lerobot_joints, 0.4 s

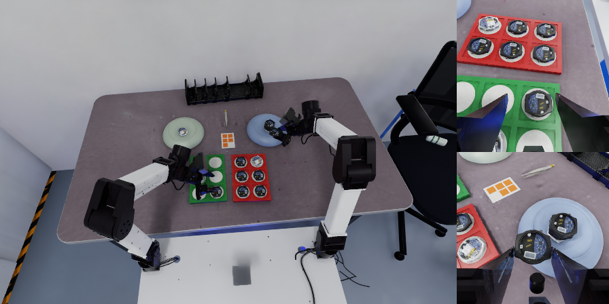R joints 0 110 79 -29 -34 -45, 459 -204 97, 41 57 -72, 81 -58 0, 46. L joints -23 88 47 -24 39 54, 256 79 71, 4 -71 -71, -100 -9 3, 60. Camera -169 34 919, 55 -2 -83, -6 -100 -1
{"right_j1.pos": -0.5, "right_j2.pos": 110.2, "right_j3.pos": 79.4, "right_j4.pos": -28.6, "right_j5.pos": -34.4, "right_j6.pos": -45.4, "right_grip.pos": 52, "left_j1.pos": -22.8, "left_j2.pos": 88.4, "left_j3.pos": 47.0, "left_j4.pos": -23.8, "left_j5.pos": 38.6, "left_j6.pos": 53.6, "left_grip.pos": 69}

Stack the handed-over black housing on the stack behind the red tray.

{"right_j1.pos": -3.4, "right_j2.pos": 112.1, "right_j3.pos": 82.3, "right_j4.pos": -28.7, "right_j5.pos": -34.3, "right_j6.pos": -43.8, "right_grip.pos": 37, "left_j1.pos": -23.7, "left_j2.pos": 86.1, "left_j3.pos": 41.4, "left_j4.pos": -18.4, "left_j5.pos": 36.7, "left_j6.pos": 51.4, "left_grip.pos": 69}
